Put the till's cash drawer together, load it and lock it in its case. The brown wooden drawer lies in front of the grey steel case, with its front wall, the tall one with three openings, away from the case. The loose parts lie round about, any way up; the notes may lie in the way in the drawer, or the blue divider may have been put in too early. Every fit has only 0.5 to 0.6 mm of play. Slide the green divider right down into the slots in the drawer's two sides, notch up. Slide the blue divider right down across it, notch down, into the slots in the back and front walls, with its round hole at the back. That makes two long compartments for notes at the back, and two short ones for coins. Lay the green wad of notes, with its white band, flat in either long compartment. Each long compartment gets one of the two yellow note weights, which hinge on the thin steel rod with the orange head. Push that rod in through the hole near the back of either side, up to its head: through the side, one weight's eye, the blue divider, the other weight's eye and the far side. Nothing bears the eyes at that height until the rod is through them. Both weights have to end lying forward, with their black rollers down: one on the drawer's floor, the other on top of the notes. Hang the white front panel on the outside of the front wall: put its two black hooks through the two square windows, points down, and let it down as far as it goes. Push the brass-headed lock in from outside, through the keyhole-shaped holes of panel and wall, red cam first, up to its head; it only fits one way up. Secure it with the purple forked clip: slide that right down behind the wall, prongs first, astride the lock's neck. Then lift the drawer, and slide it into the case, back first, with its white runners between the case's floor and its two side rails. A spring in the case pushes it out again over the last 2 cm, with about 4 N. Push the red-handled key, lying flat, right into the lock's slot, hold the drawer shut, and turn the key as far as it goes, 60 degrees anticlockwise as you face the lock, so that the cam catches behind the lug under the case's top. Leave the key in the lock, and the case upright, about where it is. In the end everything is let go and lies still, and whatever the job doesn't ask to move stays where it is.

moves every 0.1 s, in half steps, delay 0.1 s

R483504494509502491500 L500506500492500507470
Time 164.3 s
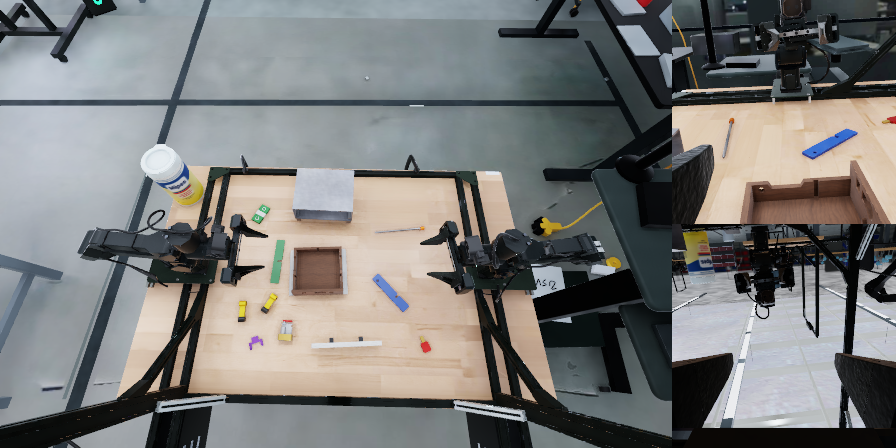C566 R561678310400498493507493400080 L458682313600503497496505400080

R465510489516502481500 L500514500484498514470
R453508486521504479500 L500520500476496521481
R450508484524502479500 L500524500473496527500
R448512483526502475500 L499524502472492529500
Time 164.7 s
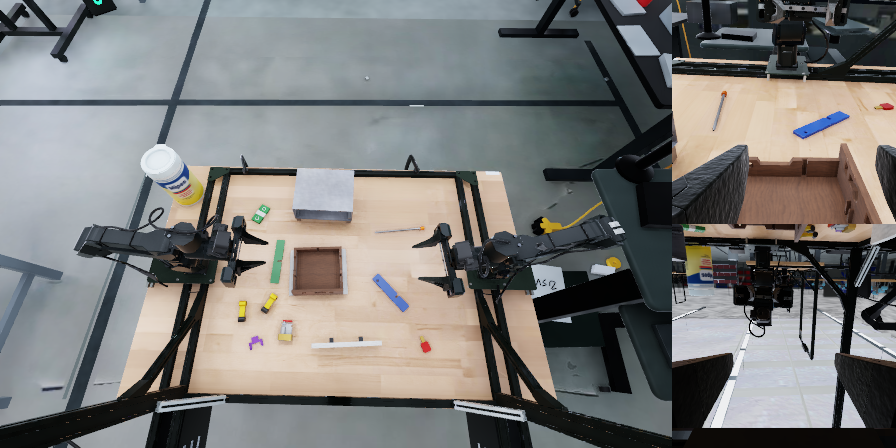C566 R554680307401510494506504400080 L458685313599513497498494400051

R447514485527502473500 L500524500473492527500
R448516483529500474500 L500526500473490527500
R450516484529498474500 L499524502473488527500
R450514484529496474500 L500522500475488528500
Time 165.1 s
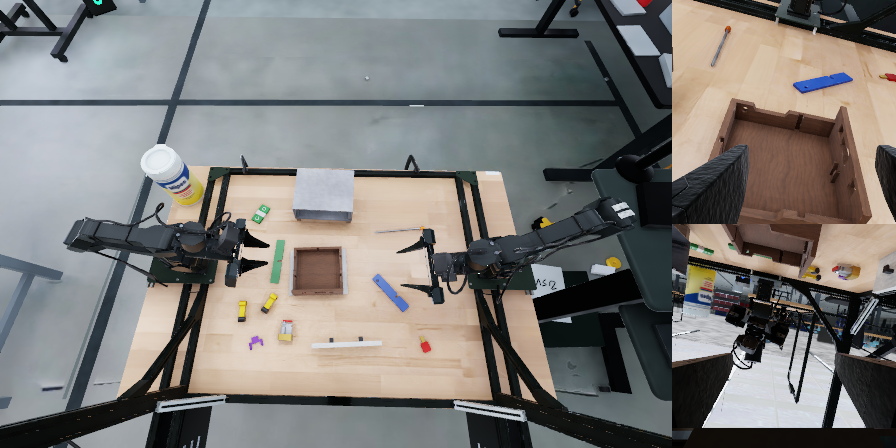C566 R543683303404530498508522403080 L457690313595532498506475403051

R450516484529496474500 L499522502476486526500
R453514483530496477500 L499522502476484526500
R453514483530494477500 L500522500476484526500
R453514486529494474500 L500522500478482527500
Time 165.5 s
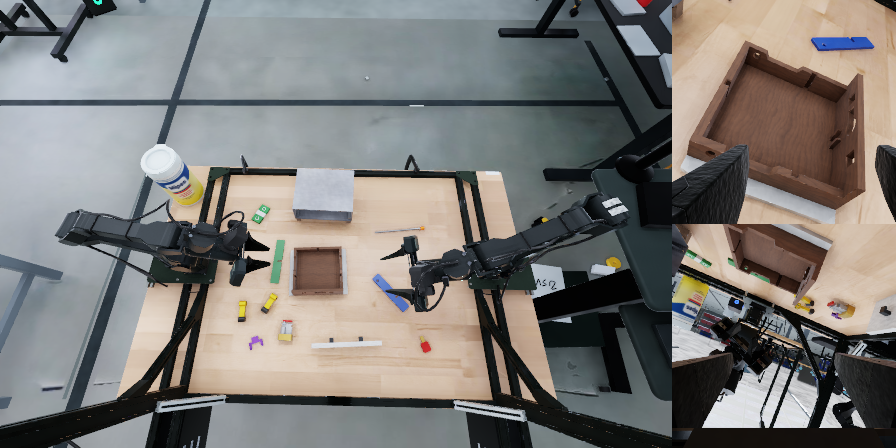C566 R533686299411546503517539409080 L457695313587549500522462410051

R453514486529494474500 L500524500479480525500
R455516487530492477500 L499524502480478526500
R456514485530490477500 L499526502482478527500
R462510487525492481500 L499526502482478527500
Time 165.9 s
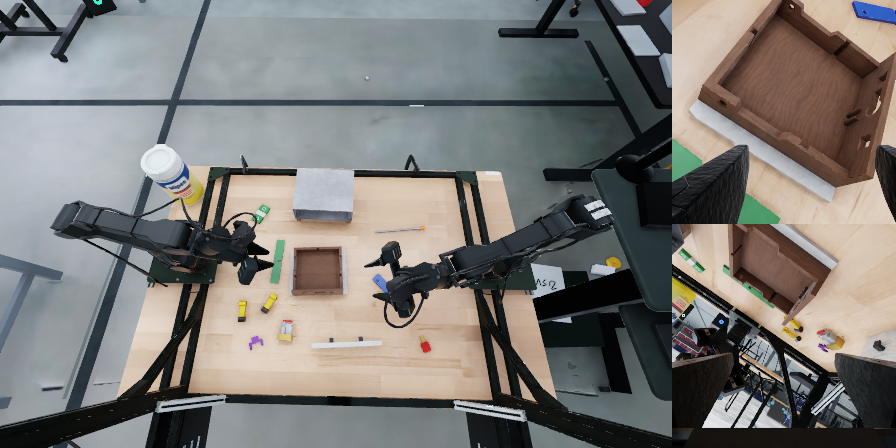C566 R524688296420559509530552420080 L457701313576565503542456421051

R470508489519494485500 L497528501484476528500
R483504494511496492500 L499526502487474527500
R495502497 L500526500487474527500
L499526502489472526500
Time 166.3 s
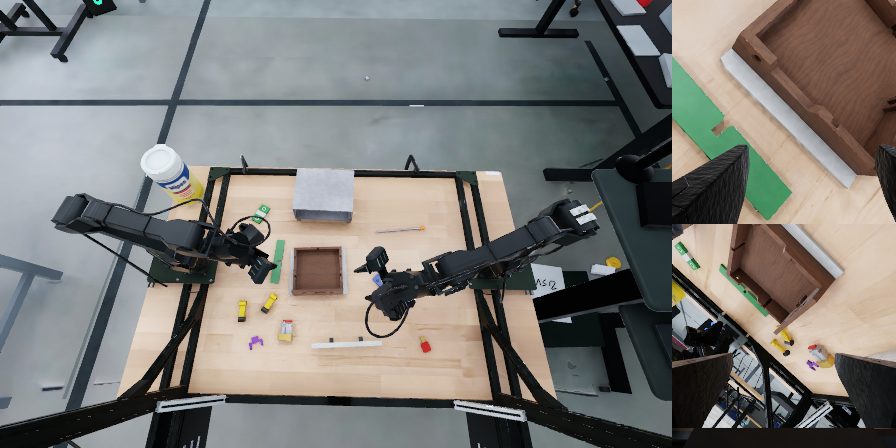C566 R519690294425565513538558428080 L456707313560579507562458434051

L497526501491470527500
L497526501492470525500
L497528501494470526500
L500528500496470525500
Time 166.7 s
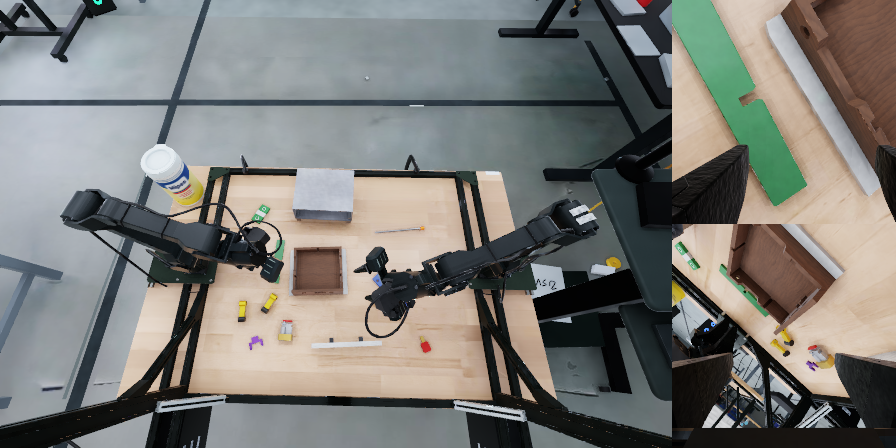C566 R518690294425565513538558428080 L455712313543590512581468451051

L497526501498468526500
L499526502500468522500
L499524502501472521500
L499516502502480514500
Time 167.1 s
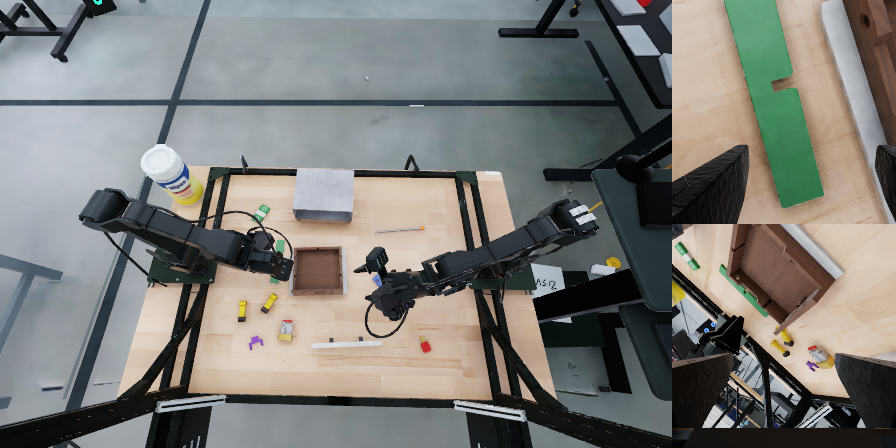C566 R518690294425565513538558428080 L455718313523595518594483470051

L499512502504484511500
L499512502504484511500
L500512500504486511500
L500510500503488508500
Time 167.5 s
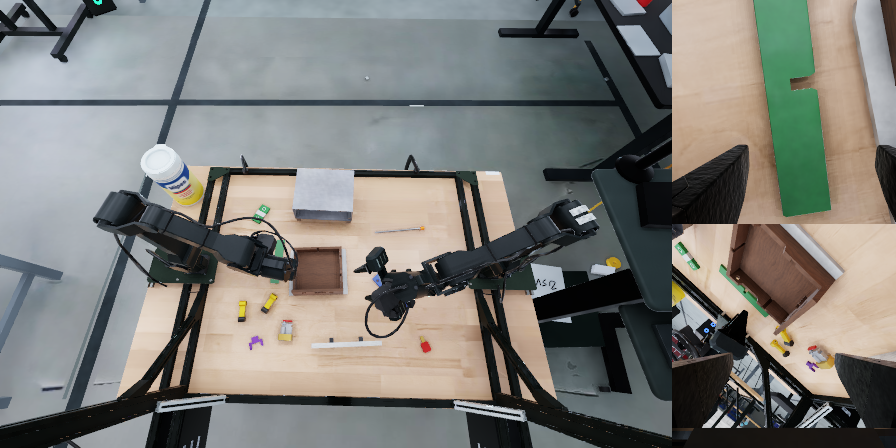C566 R518690294425565513538558428080 L454721313513597522598492481051

L500508500502492505500
L499506502502492505500
L499508502504488506500
L500510500505488507500
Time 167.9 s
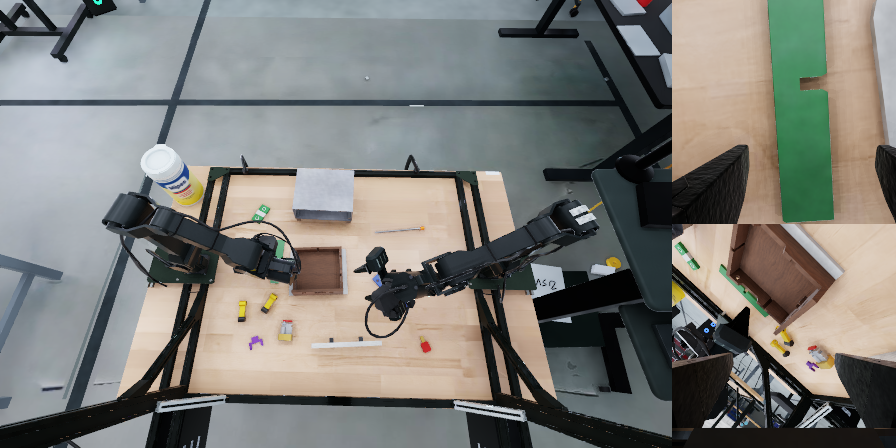C566 R518690294425565513538558428080 L454722313507597525599496487051

L502506501503492504500
hold
hold
hold
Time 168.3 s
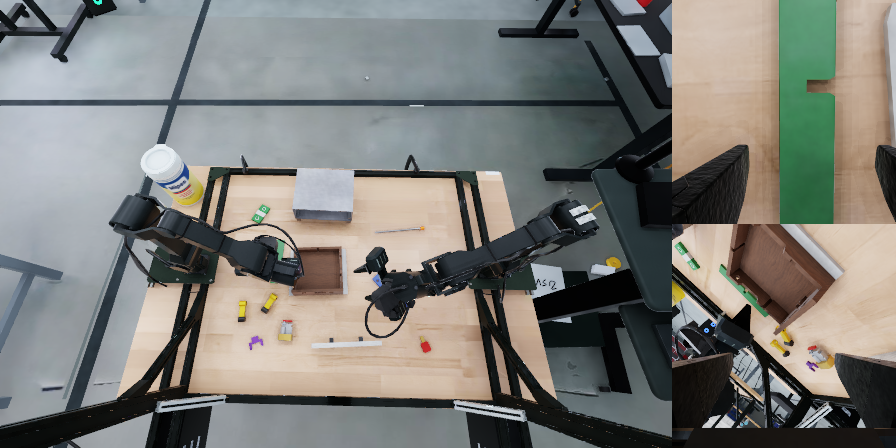C566 R518690294425565513538558428080 L454723313503596526600499492051

hold
L501514503
L500528504
L499530506
L499524506
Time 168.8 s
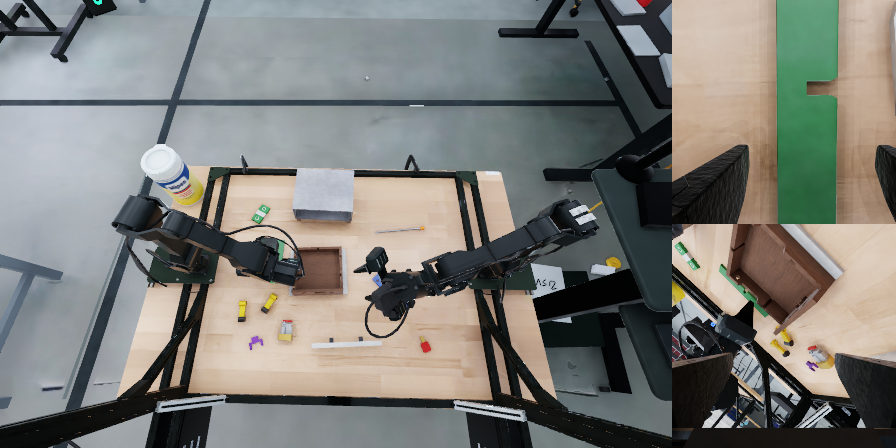C566 R518690294425565513538558428080 L454727314503596526600499492051

L500522504
L500522504
L500512504
L499504502
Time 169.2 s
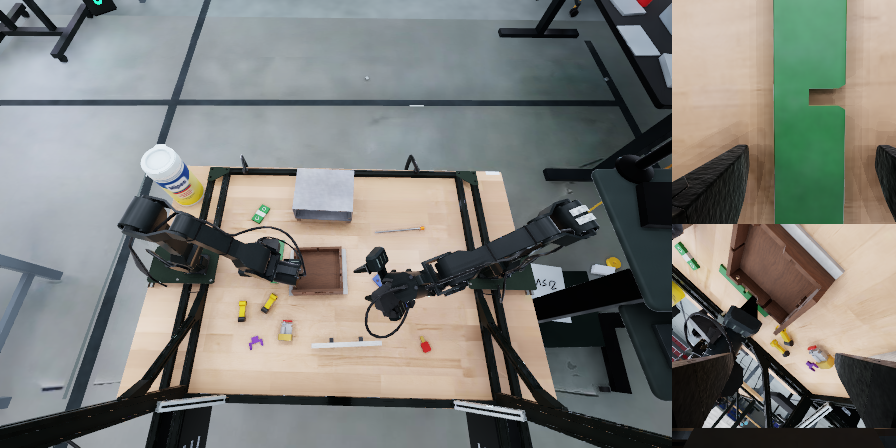C566 R518690294425565513538558428080 L454731314503596526600499492051

L500500500498500499460
L498502499500500500460
L498502499500500500462
L497502501500500500474
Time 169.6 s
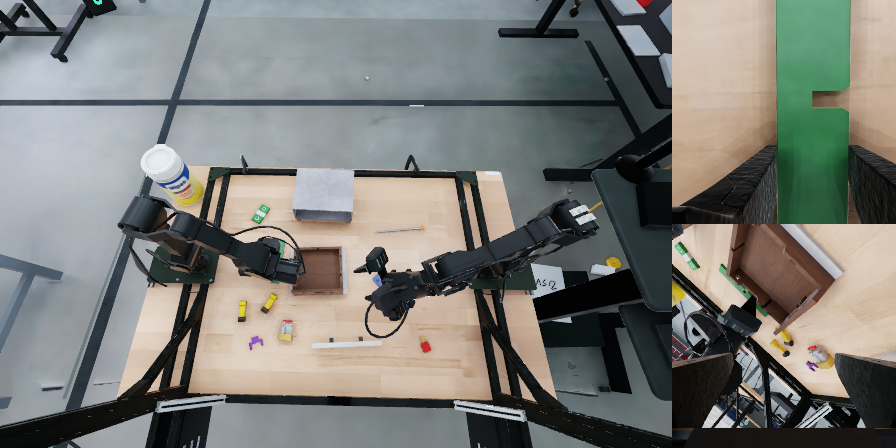C566 R518690294425565513538558428080 L454731315503596526600499492027

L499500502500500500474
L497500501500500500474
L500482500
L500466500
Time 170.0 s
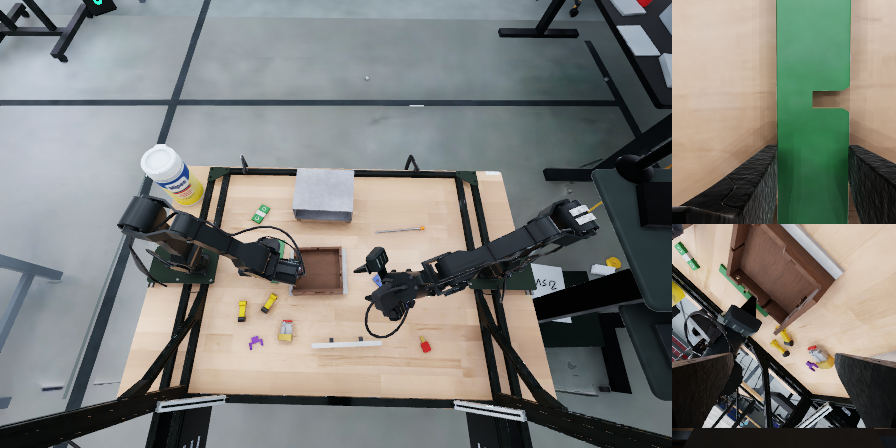C566 R518690294425565513538558428080 L454730315504596526600498492027

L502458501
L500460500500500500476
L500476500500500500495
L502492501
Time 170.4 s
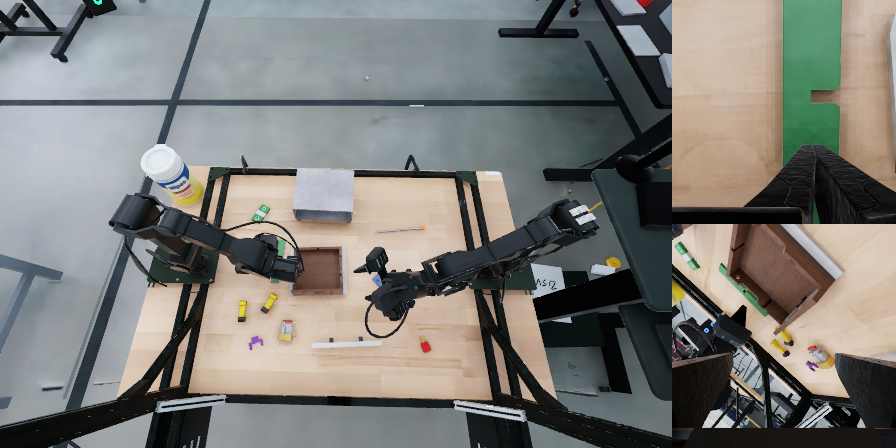C566 R518690294425565513538558428080 L454724315503596526600499492000

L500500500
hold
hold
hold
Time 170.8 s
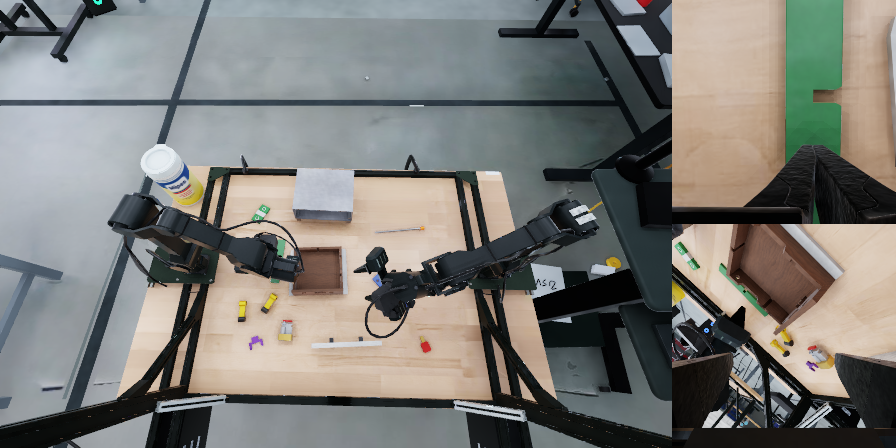C566 R518690294425565513538558428080 L454723315503596526600499492000

hold
L502500501490500502540
L502500501481502502540
L502500501472502502540
L503502499470502503521
L502502501474502503508
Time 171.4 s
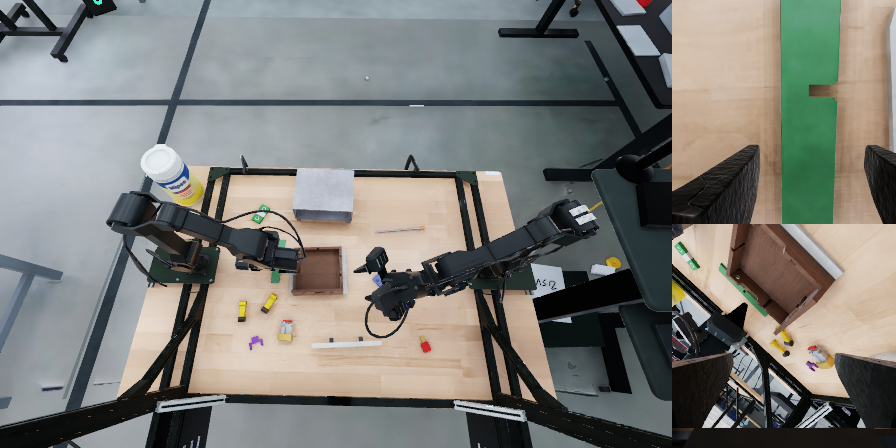C566 R518690294425565513538558428080 L454723315501600510600499492048

L503500499479502501500
L500500500489500499500
hold
hold
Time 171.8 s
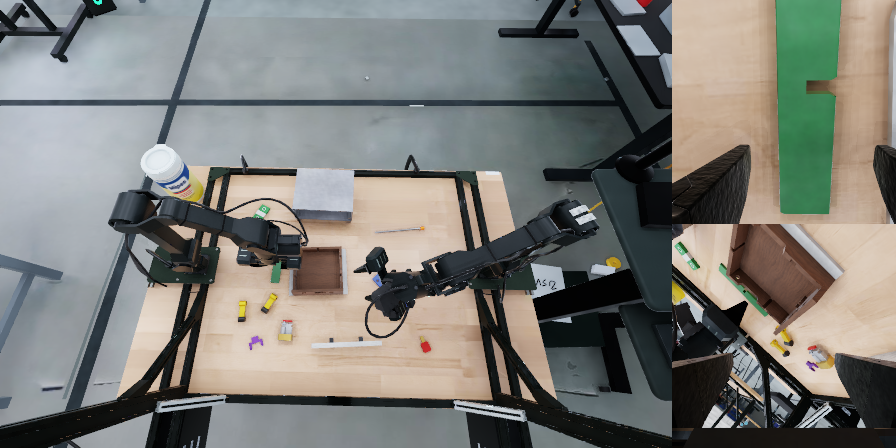C566 R518690294425565513538558428080 L455723315502600500600499491050

hold
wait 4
L500514500
L502522501
L500524500
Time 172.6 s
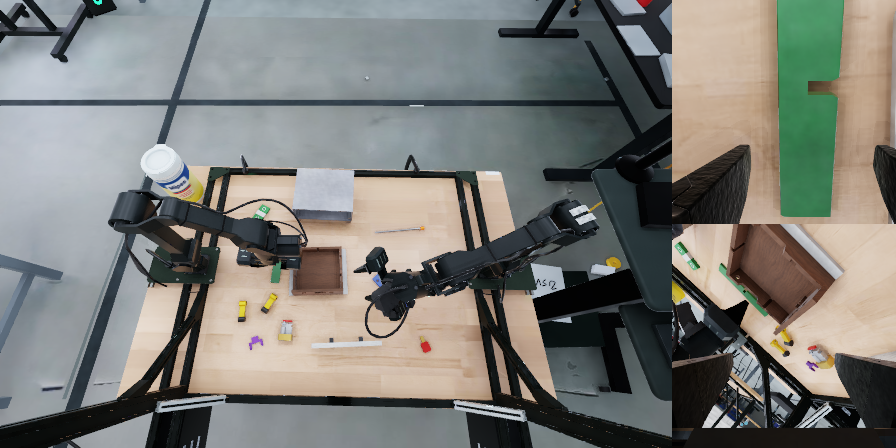C566 R518690294425565513538558428080 L454725315502600500600498491050

L500518500
L498516499
L500514500
L500510500
